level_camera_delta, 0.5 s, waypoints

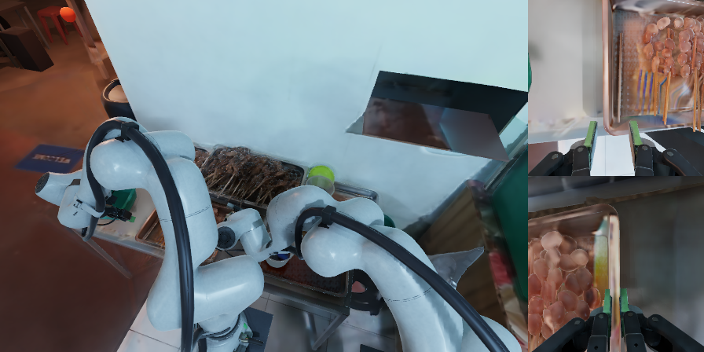R -164 1016 582, -12 83 55, 92 31 -25, 12. L -553 917 580, 32 92 21, 93 -26 -27, 40. Camera 1055, 0 75 66, 100 0 0

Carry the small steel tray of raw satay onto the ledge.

R509499495498502500488 L509547521500501500501
